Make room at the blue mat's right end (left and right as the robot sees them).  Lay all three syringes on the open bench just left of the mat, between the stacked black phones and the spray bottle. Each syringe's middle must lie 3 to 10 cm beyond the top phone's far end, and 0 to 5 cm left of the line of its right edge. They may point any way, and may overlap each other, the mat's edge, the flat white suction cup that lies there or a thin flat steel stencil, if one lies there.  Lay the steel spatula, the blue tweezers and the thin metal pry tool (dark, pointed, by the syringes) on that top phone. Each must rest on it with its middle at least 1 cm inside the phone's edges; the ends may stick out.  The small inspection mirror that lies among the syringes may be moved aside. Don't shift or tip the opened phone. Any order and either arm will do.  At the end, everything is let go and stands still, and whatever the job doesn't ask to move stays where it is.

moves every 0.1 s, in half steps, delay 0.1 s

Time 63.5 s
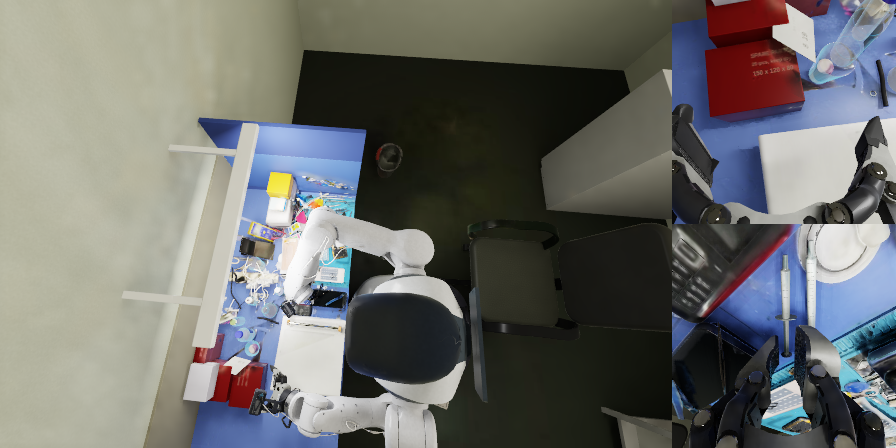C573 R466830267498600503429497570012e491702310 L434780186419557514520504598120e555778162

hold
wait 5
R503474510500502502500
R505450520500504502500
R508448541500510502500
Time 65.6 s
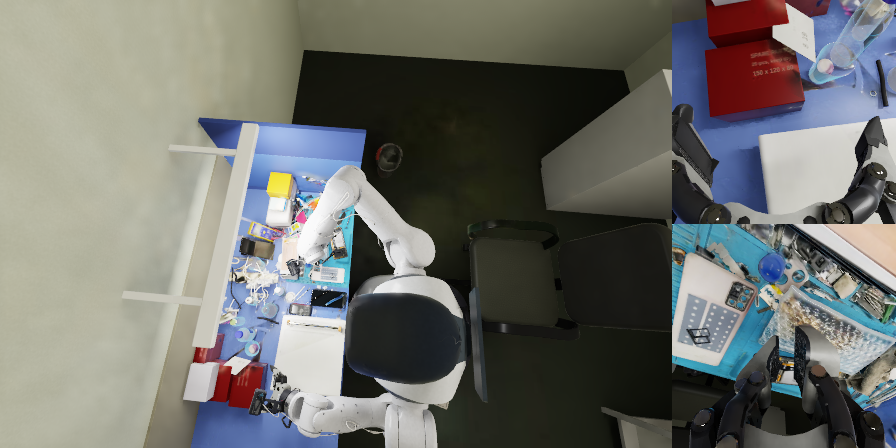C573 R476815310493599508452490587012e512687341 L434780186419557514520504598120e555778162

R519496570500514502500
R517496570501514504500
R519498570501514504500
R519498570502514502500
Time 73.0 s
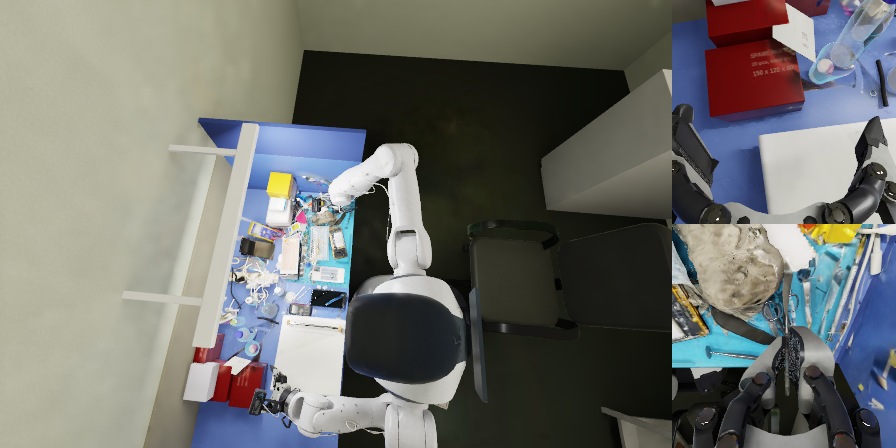C573 R500817365490598514492485599003e549686359 L434780186419557514520504598120e555778162

R490484425496490499498e506496499
R490486425498490498498e506504503
R487488421496490501498
R487490419496490501498
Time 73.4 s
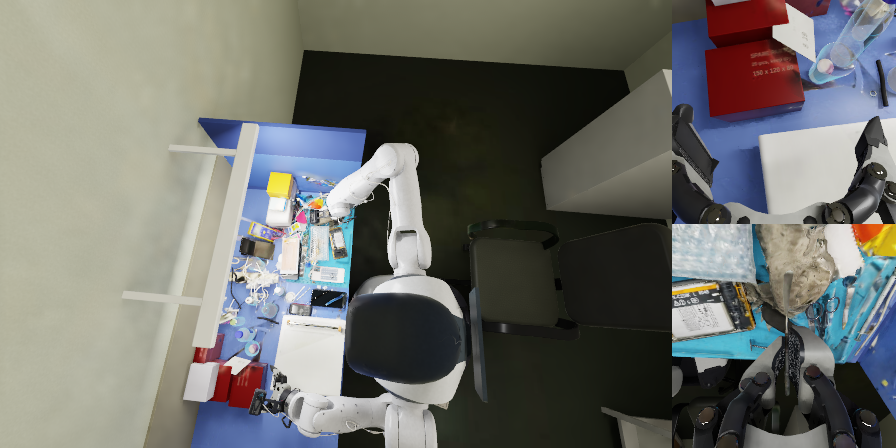C573 R498814351490599512485487598003e549685359 L434780186419557514520504598120e555778162

R492494422496492501498
R493496420496490501498
R495498420496490499498
R493498420496490499498
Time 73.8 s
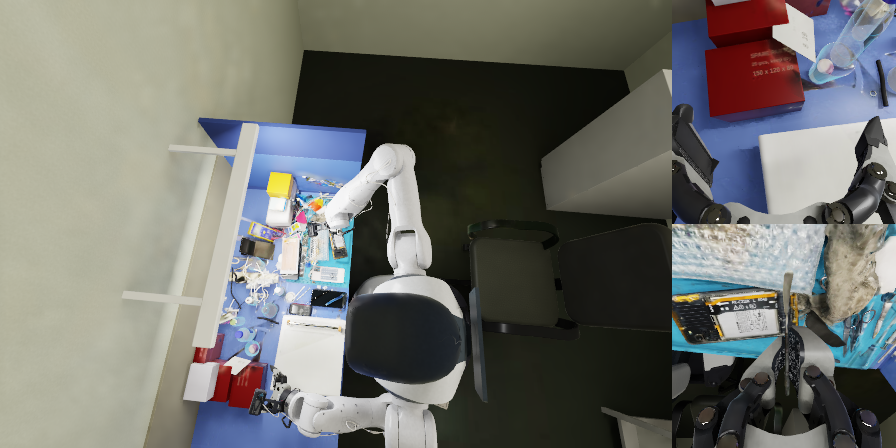C573 R496812336489599510479488597003e546687360 L434780186419557514520504598120e555778162

R494498422496490499498e480530505
R496500422498490498498e476530503
R495502420496490499498
R497502418496490499498
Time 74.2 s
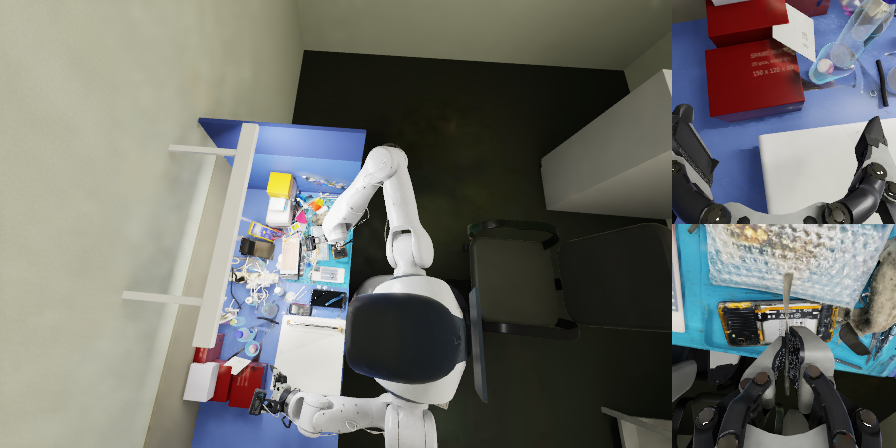C573 R494812321488599507473490596003e541691359 L434780186419557514520504598120e555778162

R496502422498490498498
R496502422498488498498
R496504422498488498498
R496506422498488498498
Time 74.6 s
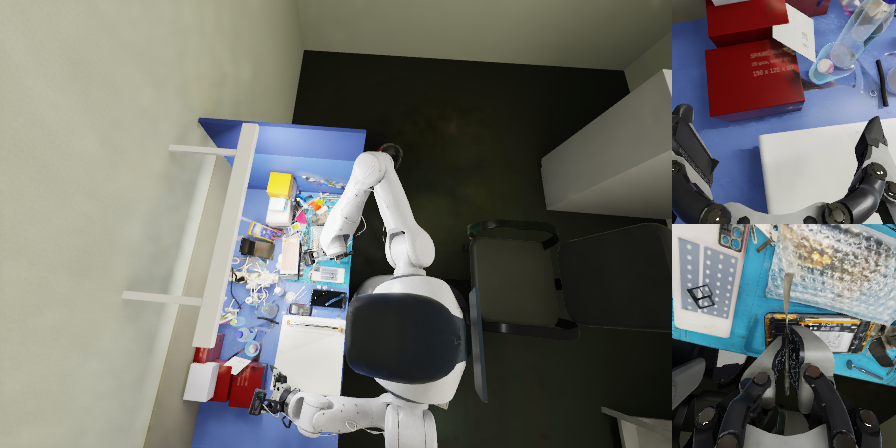C573 R492812307488599505468491594002e530694356 L434780186419557514520504598120e555778162

R496506422498488498498
R496506422498490498498
R494506422498490498498
R492508424498488500498
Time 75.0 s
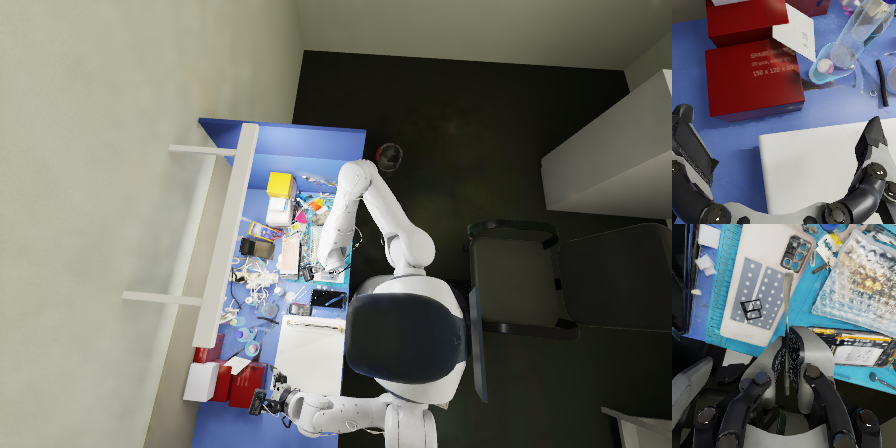C573 R491812291489599503462493592002e518696349 L434780186419557514520504598120e555778162

R492510424498488500498
R494510424498490498498
R494512424496490499498
R492514424496488501498
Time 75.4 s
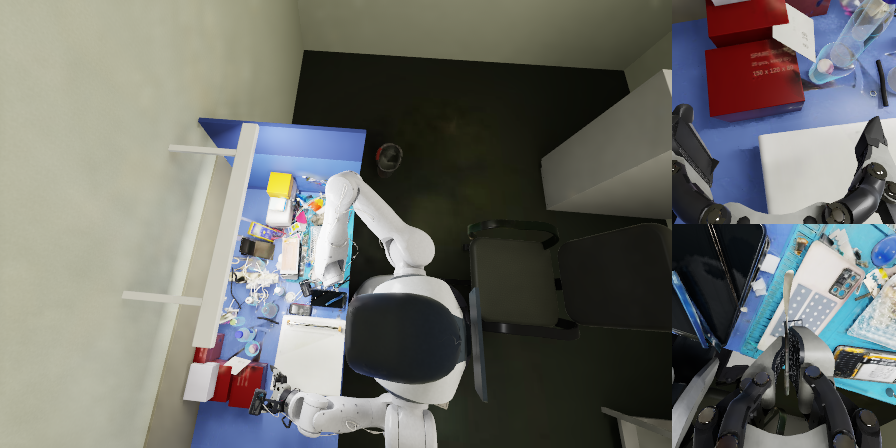C573 R489814277489599501456495590002e507700340 L434780186419557514520504598120e555778162

R492516424498490500498e447512434
R495518430498490500498e450506430
R496512454500492500498
R497516466500494498498
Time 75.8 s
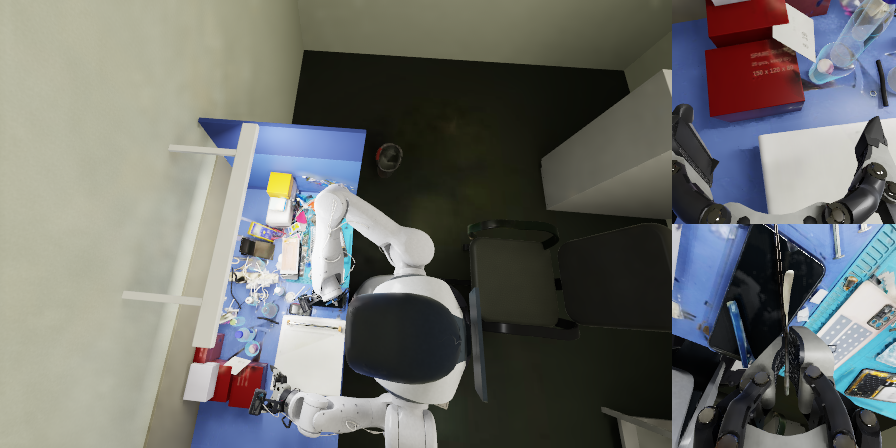C573 R488817264489599499451496587002e499702330 L434780186419557514520504598120e555778162

R496518468
R500518470500496500498e478494453
R501514478e480482454
R497514492
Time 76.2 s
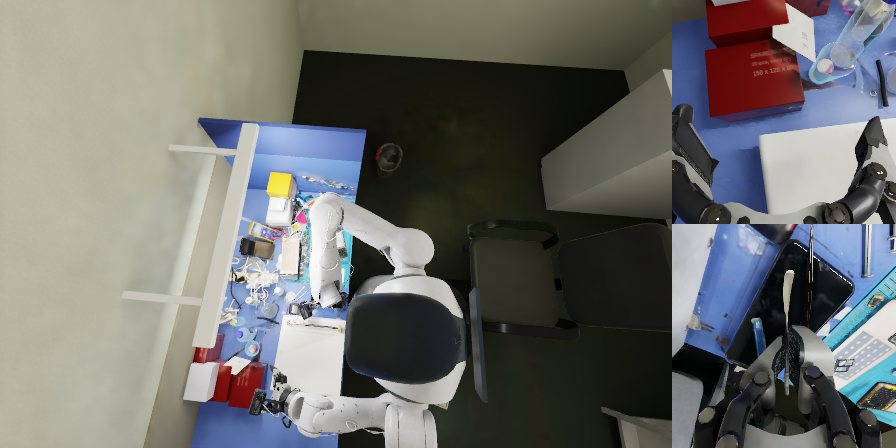C573 R488820259490599498449497586002e496703323 L434780186419557514520504598120e555778162

R496516497
R500516498500498500498
R502516498e493488475
R500512500e492482469
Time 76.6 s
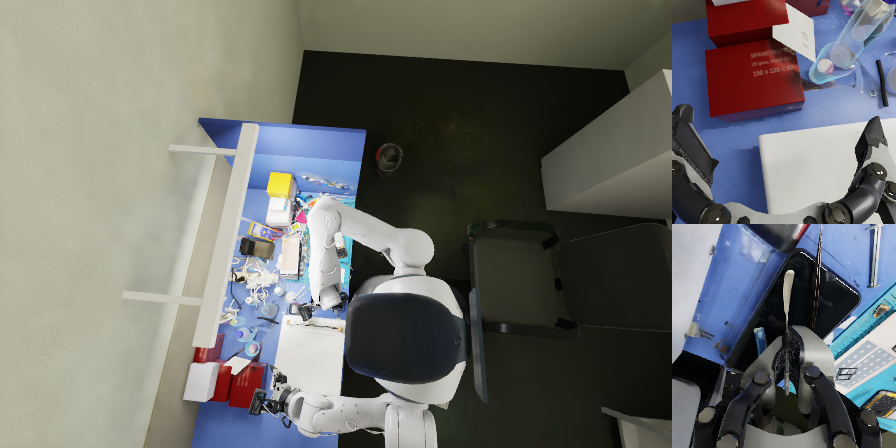C573 R488823258490599497449497586002e494703319 L434780186419557514520504598120e555778162

R496510503
R496512503
R500510502
R502506502500500500514e496492484
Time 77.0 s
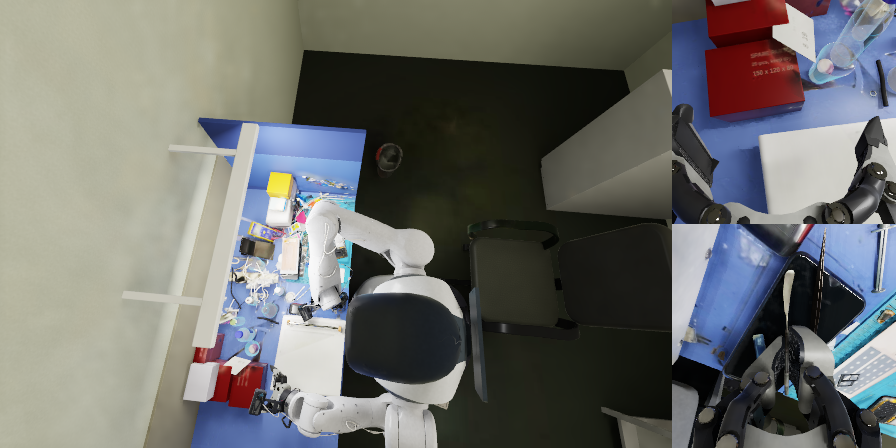C573 R487825258489599498449496586002e493701316 L434780186419557514520504598120e555778162

R500502500500500500510e496490484
R496500503502498500507
hold
hold
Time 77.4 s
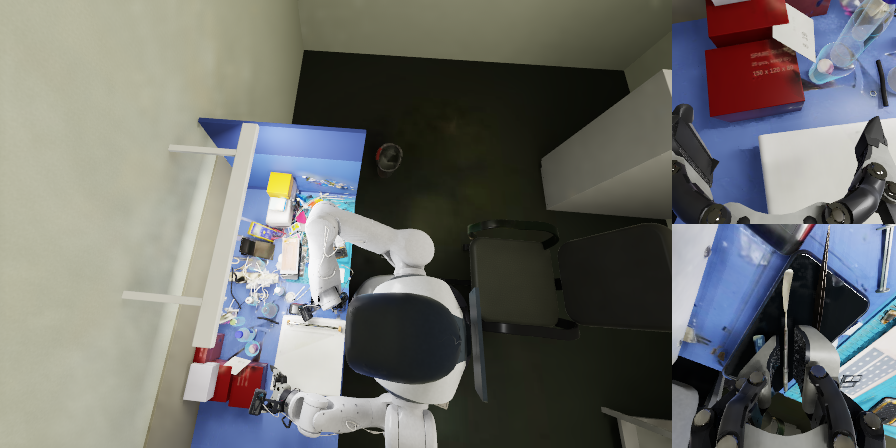C573 R488825258490599498448497586012e493700314 L434780186419557514520504598120e555778162

hold
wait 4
R502478512500502502500
R503456526
R506458548502508502500
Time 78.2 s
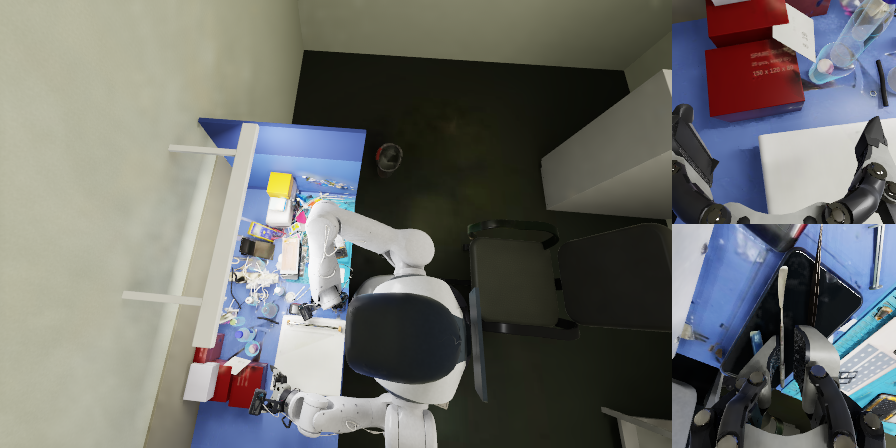C573 R488821260489599498449496586012e494697317 L434780186419557514520504598120e555778162

R508472563504510503500
R512484573504510503500
R512486573504510503500
R510488573504512501500e529472535
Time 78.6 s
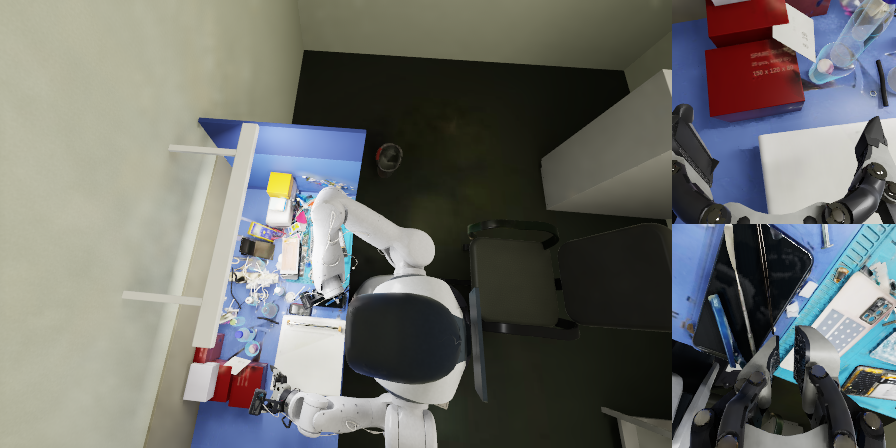C573 R489817274487599502454492589012e499691325 L434780186419557514520504598120e555778162

R509490571504510501500e529472533
R510492573506510503500
R512494573504510503500
R512494573504510503500
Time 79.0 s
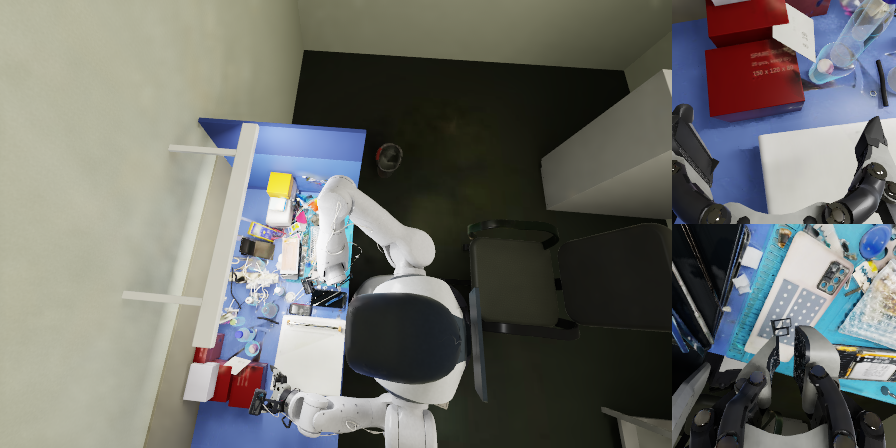C573 R491816288486599507460488591012e505686332 L434780186419557514520504598120e555778162

R512494573504512503500
R511496571504512503500
R511496571504510501500
R511498571504510501500
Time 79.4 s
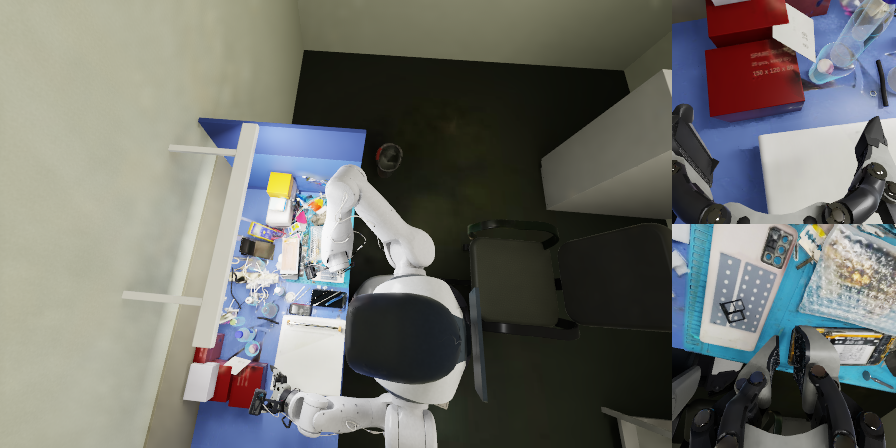C573 R493815303484598511466484593012e512683338 L434780186419557514520504598120e555778162

R512498573504512503500
R511498571504512503500
R511498571504510503500
R509500571504510503500e540494531
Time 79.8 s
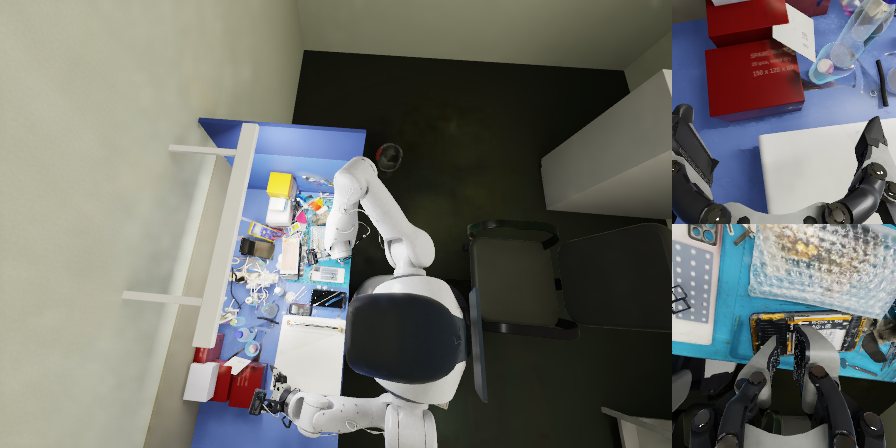C573 R495815317483597516473480594012e519680343 L434780186419557514520504598120e555778162

R510500573504512503500e542498531
R511502571504512503500
R510502573504510503500
R510502573504510503500
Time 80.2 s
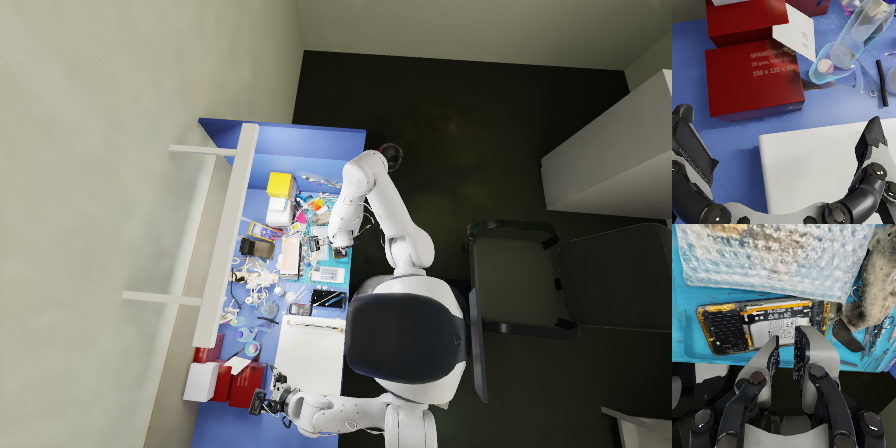C573 R497815331483596520479477595012e525679347 L434780186419557514520504598120e555778162

R508502574506512503500
R508504572504512503500
R508506572504510503500e533506522
R510506575506510503500e533508522
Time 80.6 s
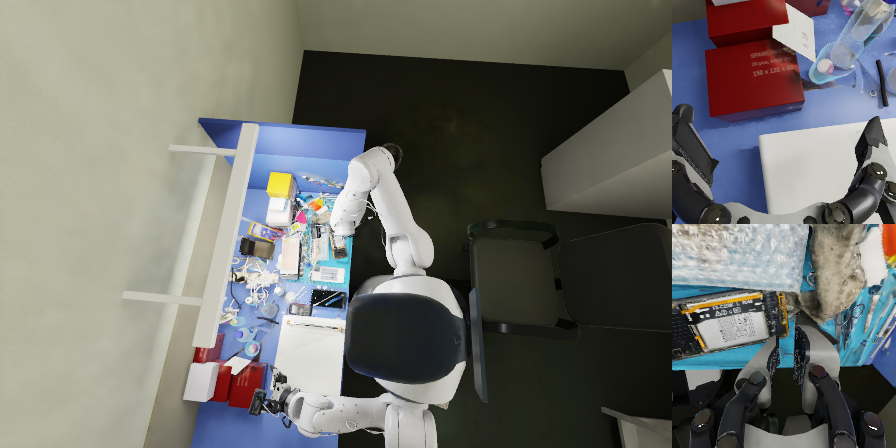C573 R498816346482595525486472595012e530678349 L434780186419557514520504598120e555778162

R509508571504512503500
R508508572504510503500
R508508574504510503500
R508510574504510503500
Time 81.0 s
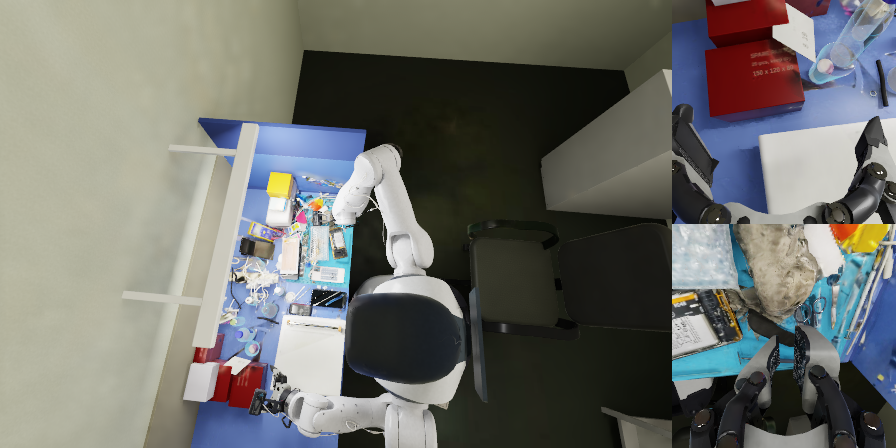C573 R500817361482594529493469595012e534680352 L434780186419557514520504598120e555778162

R508512572504510503500
R506510542504506501500e518516516
R507512537504506501500e518518516
R505514538500508502500
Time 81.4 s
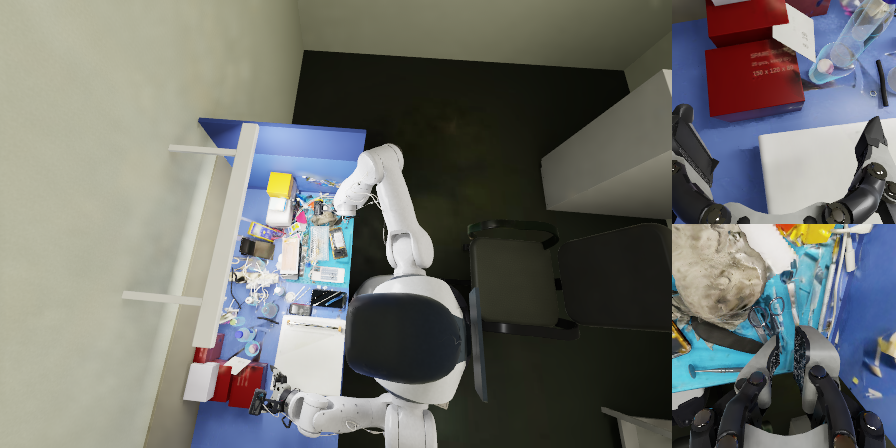C573 R501819371482593533498466594012e536682355 L434780186419557514520504598120e555778162

R504512544502506502500
R505510524
R504512518500504500500
R502514518500504502500
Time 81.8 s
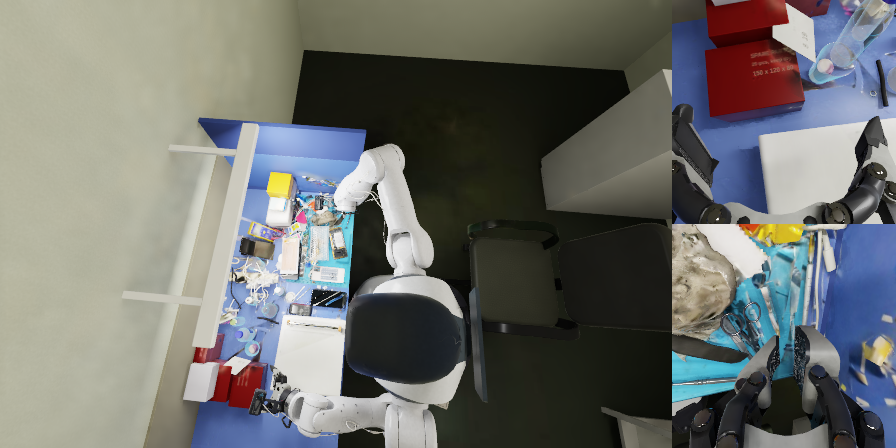C573 R501821378483592535501465594012e538685356 L434780186419557514520504598120e555778162

R500512518
R502512512500502500500
R499510510
R501508508500502500500
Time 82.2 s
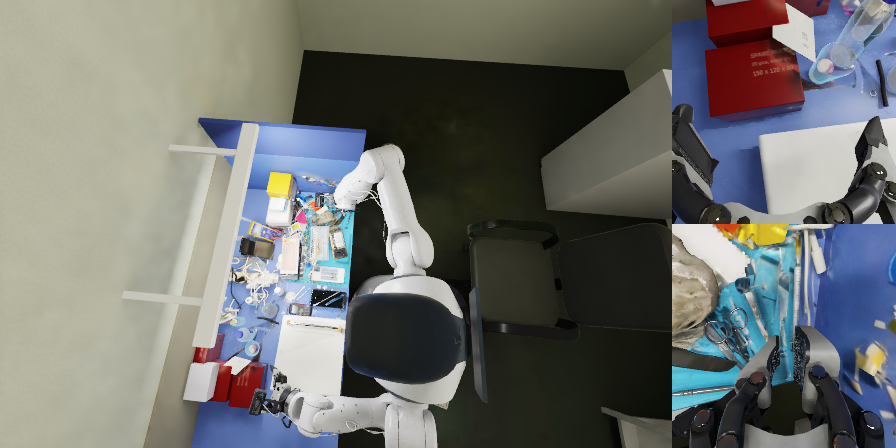C573 R501823381483592536503464593012e538687357 L434780186419557514520504598120e555778162

R503508508
R503508508502502502500
R501508508
R501506504
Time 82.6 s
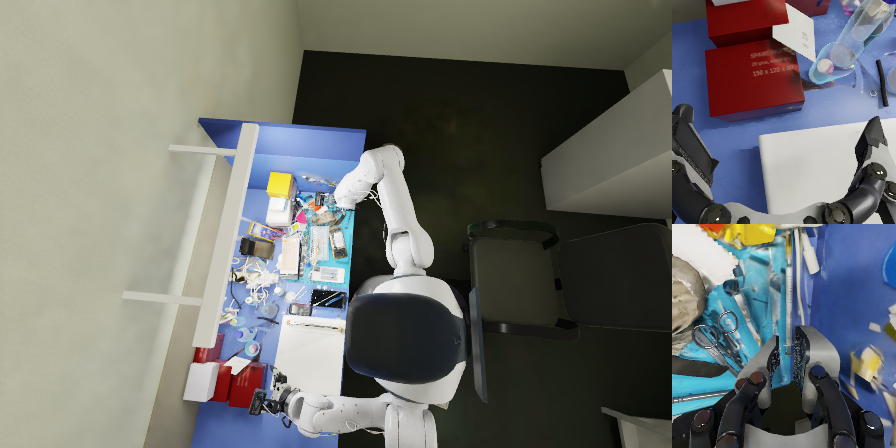C573 R501824383483591537504463593012e538688358 L434780186419557514520504598120e555778162

R500504500
R500504498
hold
hold
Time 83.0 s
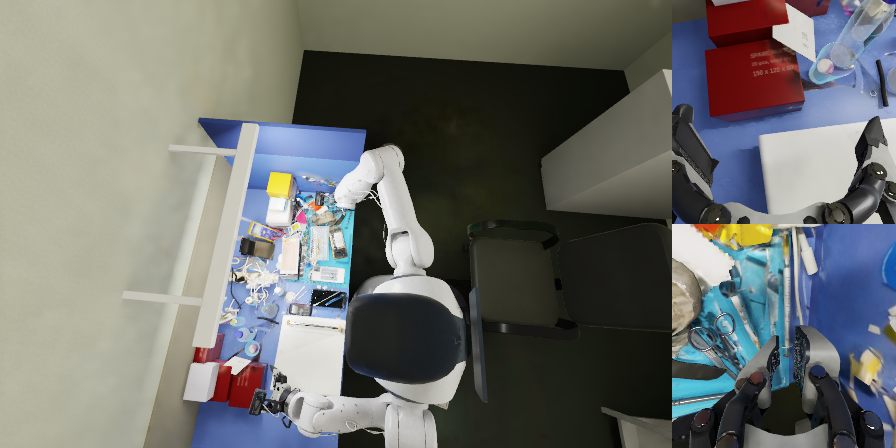C573 R501824384483591537504463593012e538689358 L434780186419557514520504598120e555778162

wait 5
R499514504
R495526509504500499500
R497528510
R501524506
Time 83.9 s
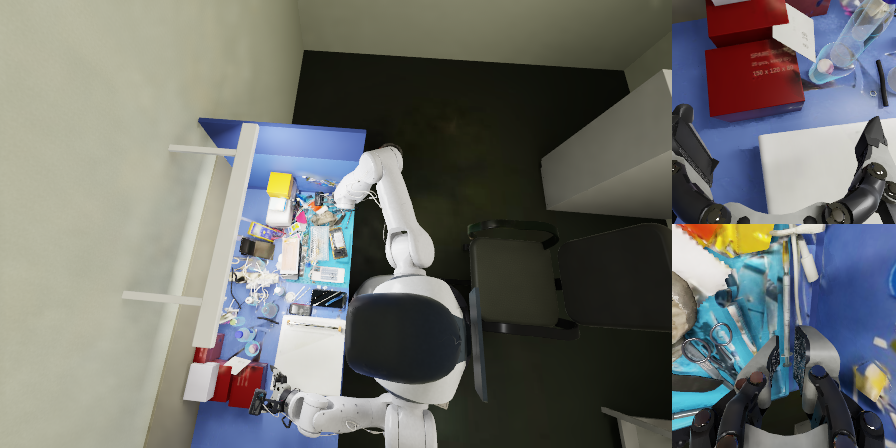C573 R500828385482591538504462592012e538692359 L434780186419557514520504598120e555778162

R503516506
R500512502
R500508502
R501506504
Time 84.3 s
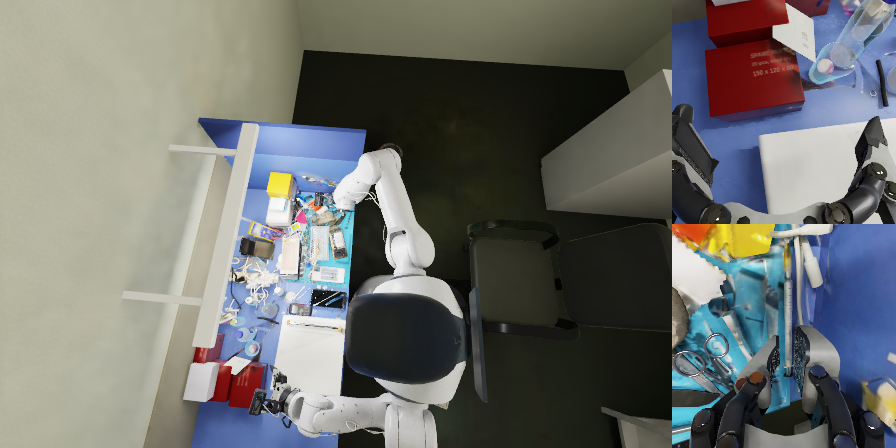C573 R500830386482591538504462592012e537695359 L434780186419557514520504598120e555778162

R503504504500500498488
R502502502500500498488
R502500500500500500495
R502500500500500500495
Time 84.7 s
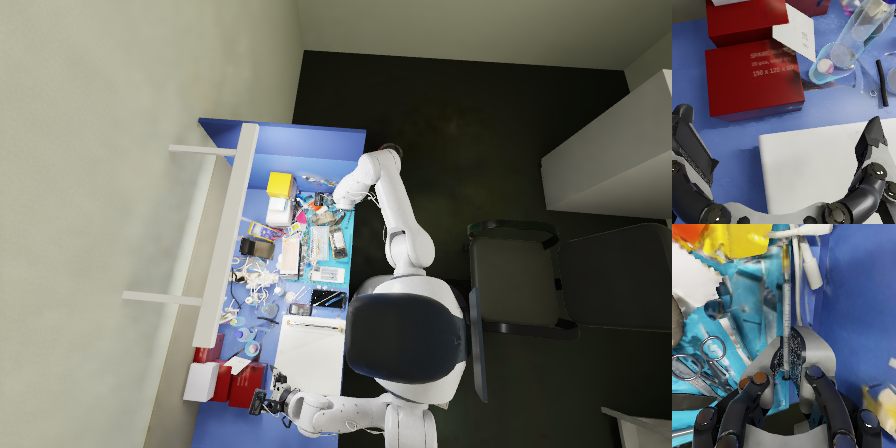C573 R500831386482591538504462592005e538695359 L434780186419557514520504598120e555778162

R502500500500500500495
R507486493
R513472488
R506460485
R498454486
R495468493
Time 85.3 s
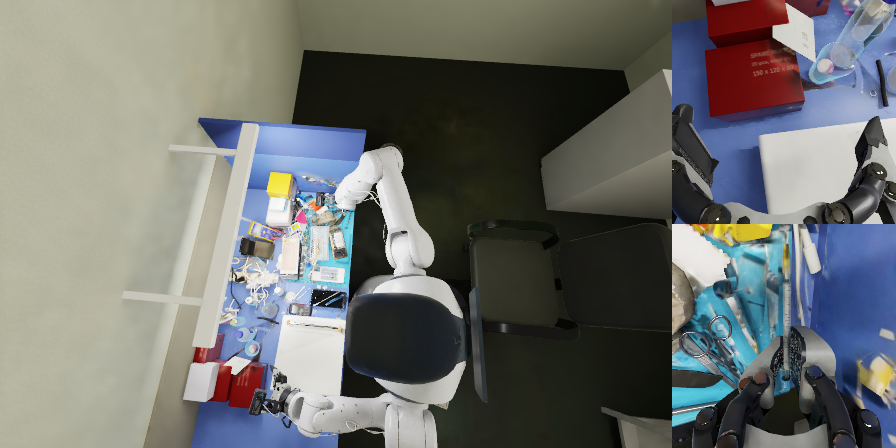C573 R502824384483591538504462592005e538690358 L434780186419557514520504598120e555778162

R498486498e510490501
Re510500503
hold
hold
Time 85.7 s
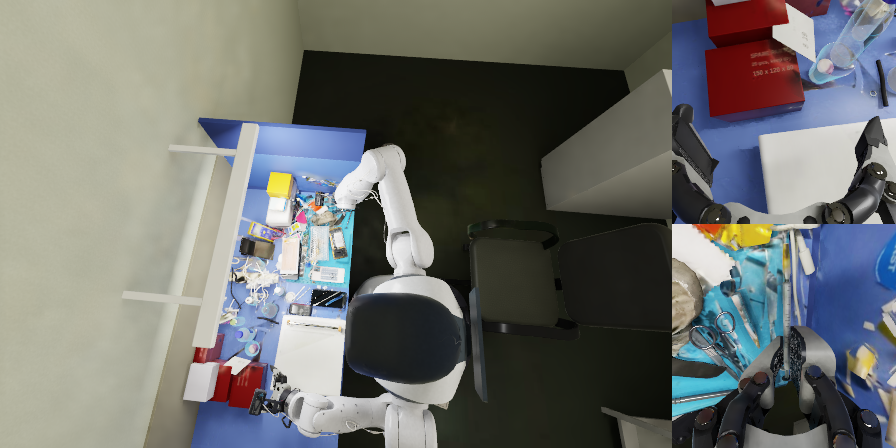C573 R501823383482591538504462592005e539687358 L434780186419557514520504598120e555778162

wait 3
R491484477498494498495
R480468454494488499495
R468464440494484499495
R468468438496484499496
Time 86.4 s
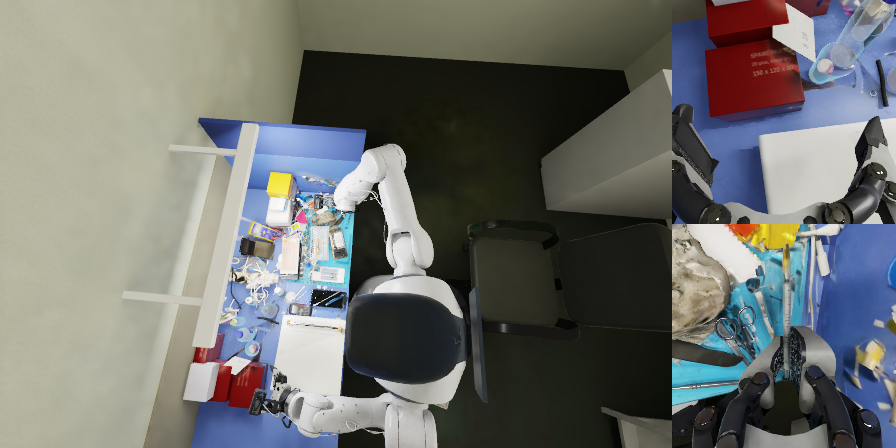C573 R499819376482592534498465594005e538684356 L434780186419557514520504598120e555778162

R467476432496482499495
R467480432496482499495
R467484432494482499495e497492494
R467488432494482499495e498498498
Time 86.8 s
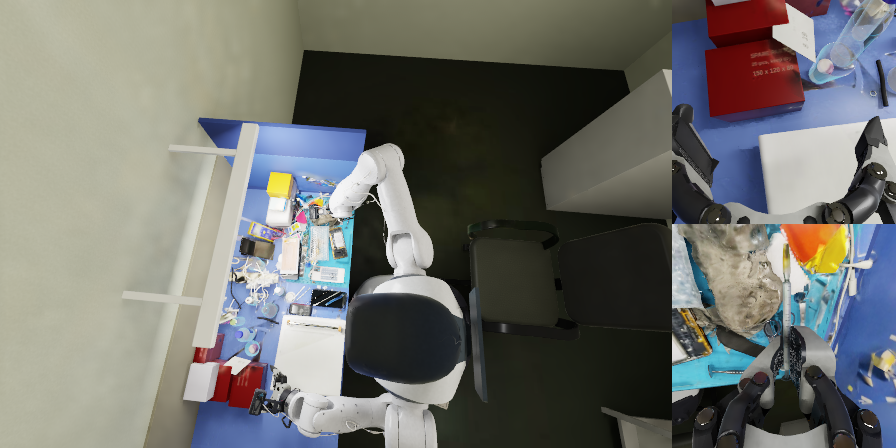C573 R494815362480594529486468594005e536680353 L434780186419557514520504598120e555778162

R466490430494484499495
R466490428494484499495
R468492430494484497495
R470494429494484497496
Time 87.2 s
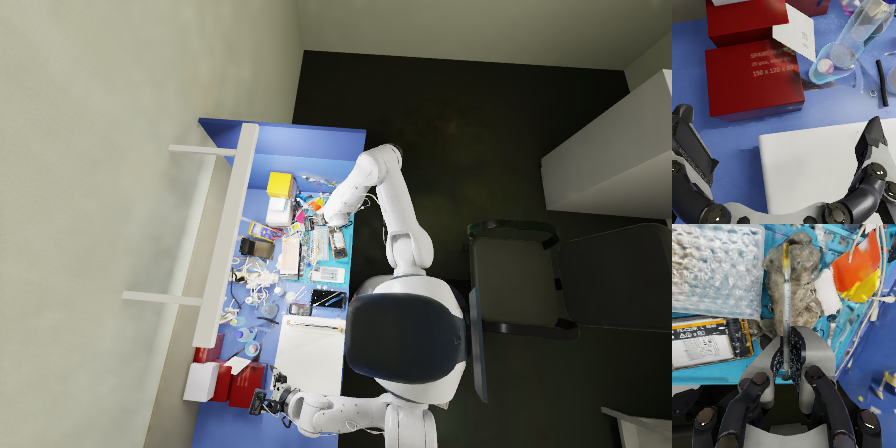C573 R487813349478595523476472593005e534680352 L434780186419557514520504598120e555778162

R470496429494484499495e481510494
R472498427494484497495e479512497
R470500427494484497495
R470500427494482499496
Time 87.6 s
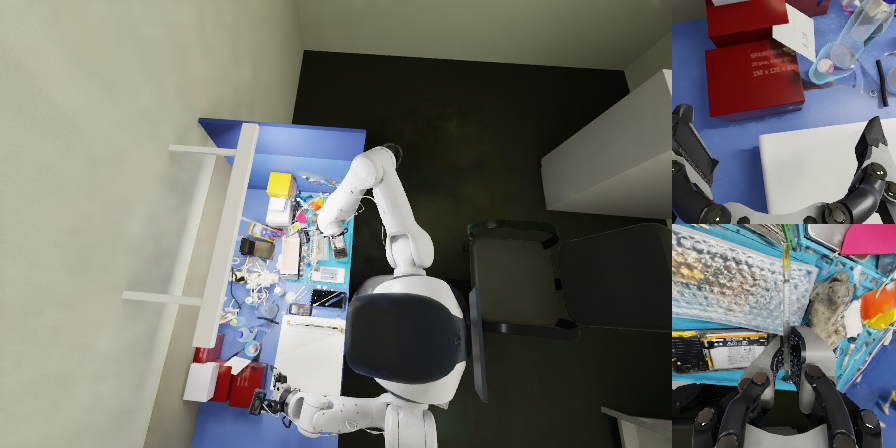C573 R482812335477596516465477591005e529681350 L434780186419557514520504598120e555778162

R470500429496482499495
R472502429496484497496
R470504427494484497496
R470504429494482497496e466516484
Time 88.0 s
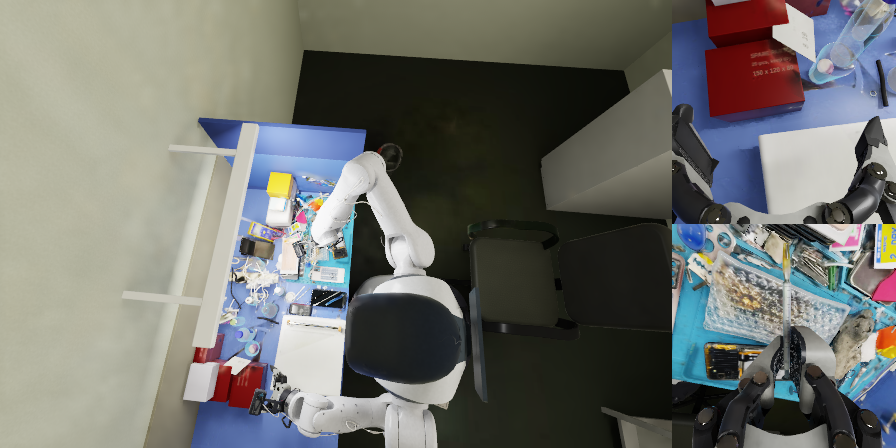C573 R476812321477597510455481587005e522682347 L434780186419557514520504598120e555778162

R470504429496482497496e465518482
R468504428494484499496
R468506428494484499496
R470508429494484497496
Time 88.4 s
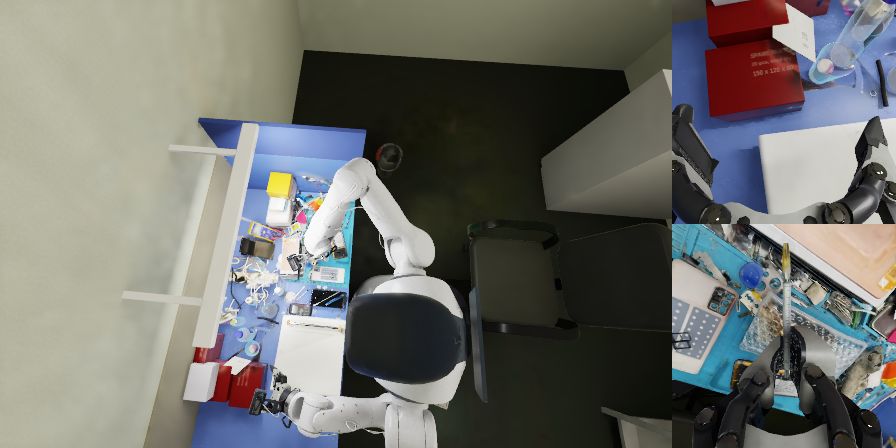C573 R470812307478597503445485582005e515685342 L434780186419557514520504598120e555778162

R470510429496482497496
R470512429496484499496
R472514427494484497495
R472514427494482497496
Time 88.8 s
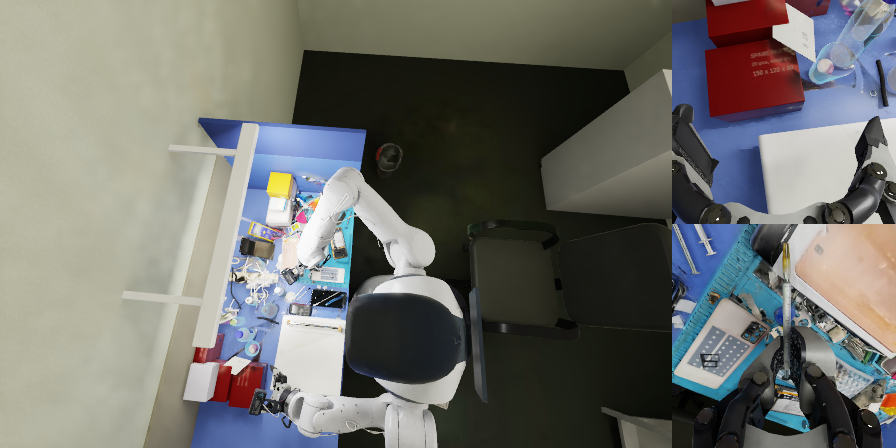C573 R465814293480598497436489576005e507688335 L434780186419557514520504598120e555778162

R470516429496484499496
R472518429496484499496e467532468
R475524431494484497496e467538468
R475526437494486497496
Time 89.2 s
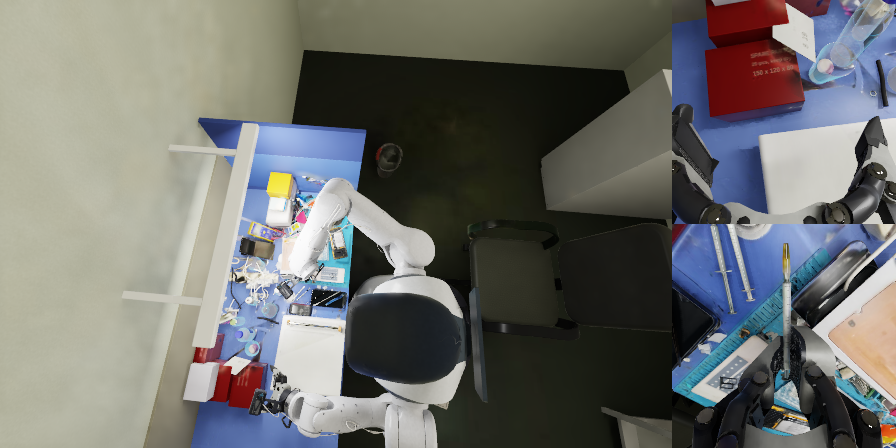C573 R459817280482598491428493569005e501693329 L434780186419557514520504598120e555778162

R484520458496490499496
R490522467498492498496
R490526471498492498496
R490524471496492499496
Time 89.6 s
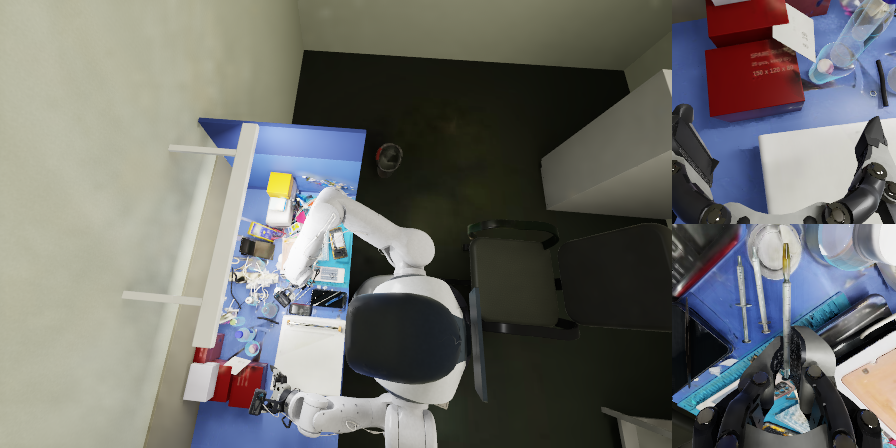C573 R457821273484598489423495564005e497697324 L434780186419557514520504598120e555778162

R493518477496494501496
R496518486
R499518490
R499516494
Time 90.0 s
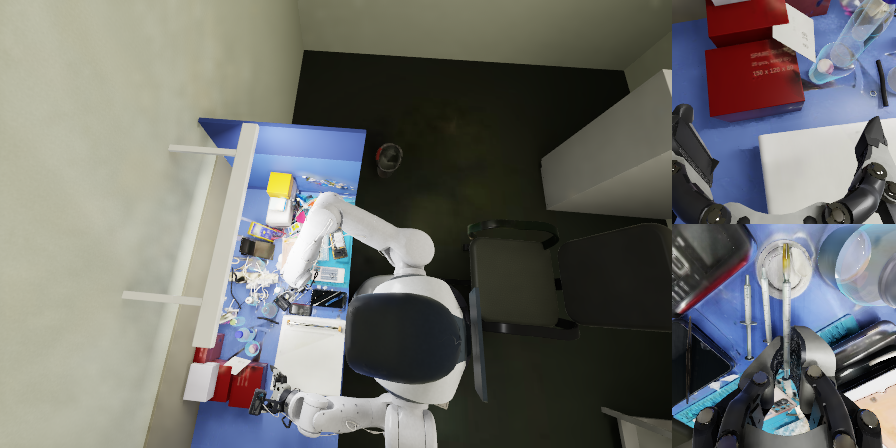C573 R456825271484598487422496562005e495700321 L434780186419557514520504598120e555778162

R499514494e491502481
R499514494500498498496e491500479
R500512498
R498512498
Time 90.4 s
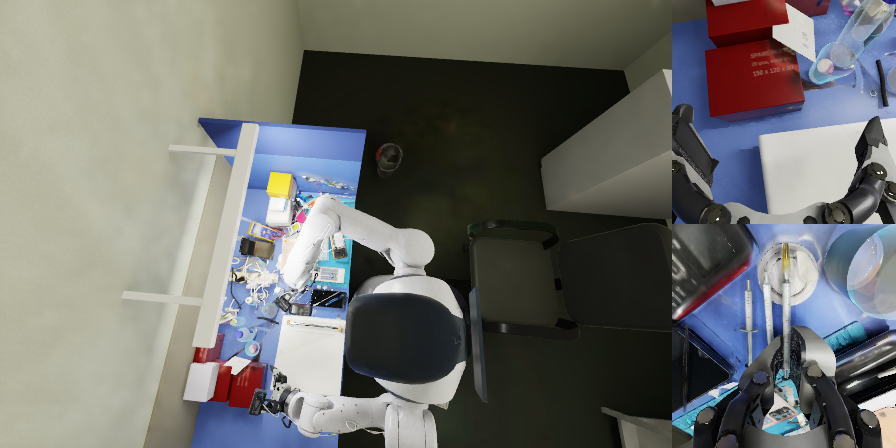C573 R455827270484598486421496562005e494701319 L434780186419557514520504598120e555778162

R502512498
R502508498500500500514
R500504498500500500508
R500502498500500500505
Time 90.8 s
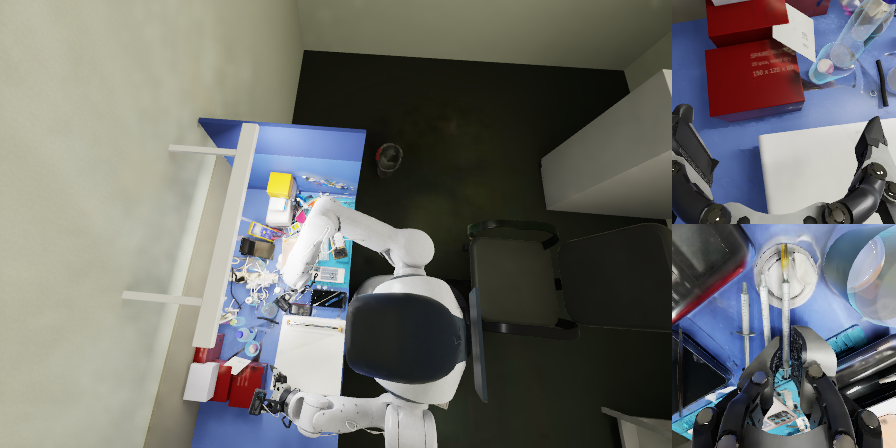C573 R456828270484598487422496562013e494702319 L434780186419557514520504598120e555778162

hold
hold
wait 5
R502474498
R504446497
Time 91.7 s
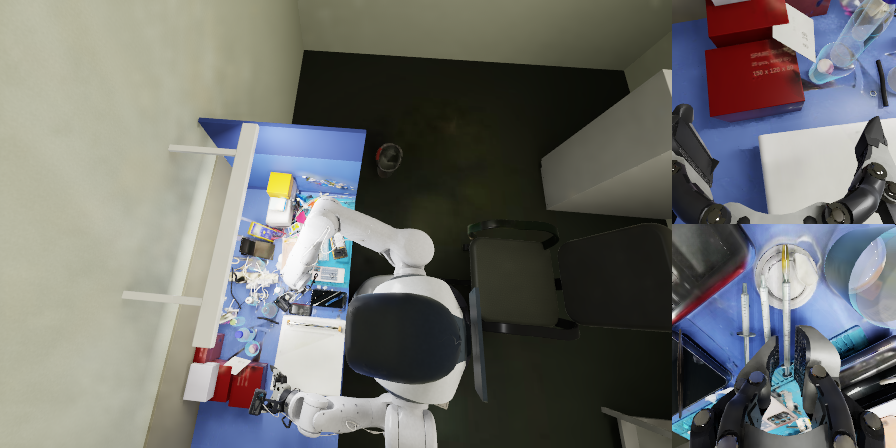C573 R456828270485598487421496562012e495700320 L434780186419557514520504598120e555778162

R508432497495512507525
R512436496491524511525
R526440495489530511540
R527438492489532511531
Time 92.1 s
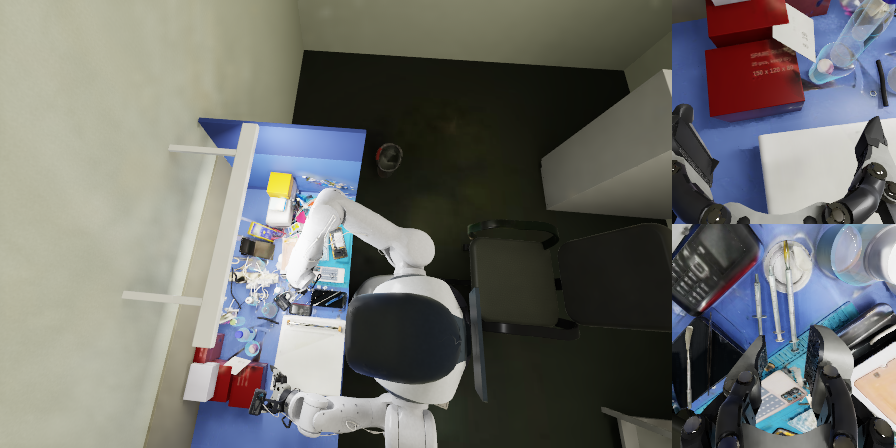C573 R458816269477596486432494573044e499694325 L434780186419557514520504598120e555778162

R529436490489532511540
R527436490490532513534
R527436490490532513540
R529438490489532511535
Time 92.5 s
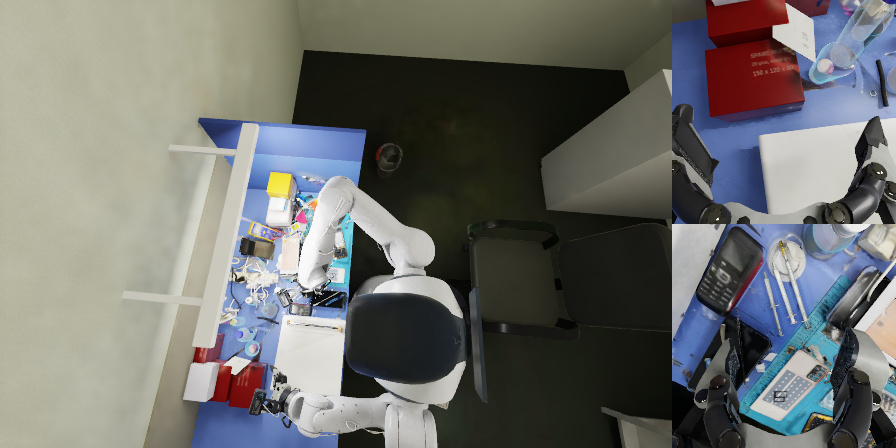C573 R463804268465593488452494587097e505690333 L434780186419557514520504598120e555778162

R519460491493518507523
R507484493496504503509
R500496498
R498496498
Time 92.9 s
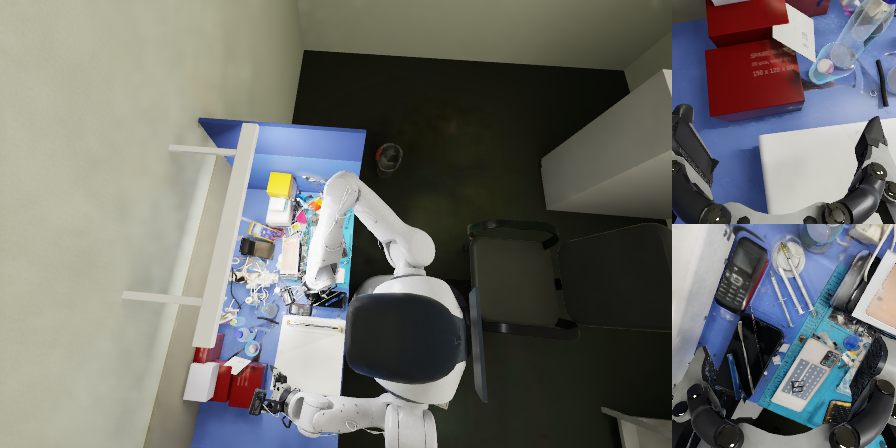C573 R465799267462592488459495591119e508690337 L434780186419557514520504598120e555778162

hold
hold
hold
hold
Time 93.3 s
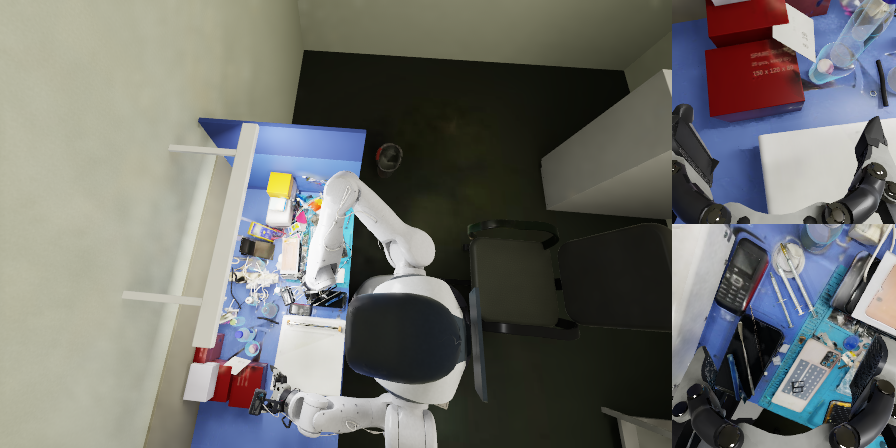C573 R465799267461591488459495591119e508690337 L434780186419557514520504598120e555778162

hold
hold
hold
hold
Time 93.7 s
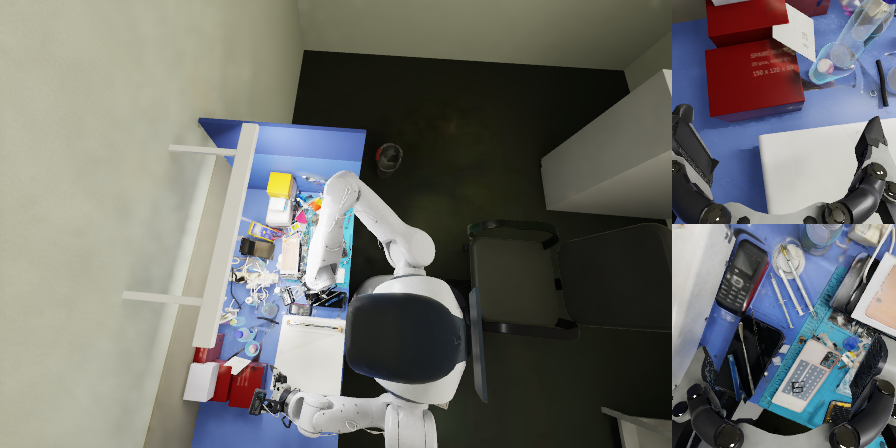C573 R465799267461591488459495591119e508690338 L434780186419557514520504598120e555778162

hold
hold
hold
hold
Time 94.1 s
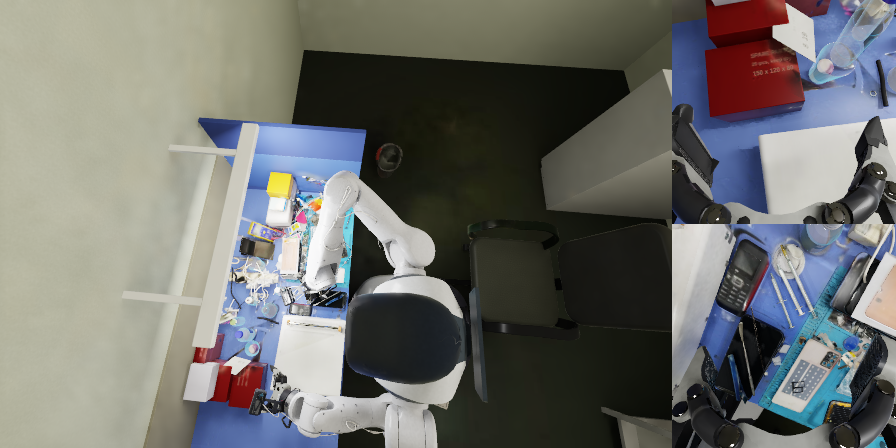C573 R465799267461591488459495591119e508690338 L434780186419557514520504598120e555778162

done
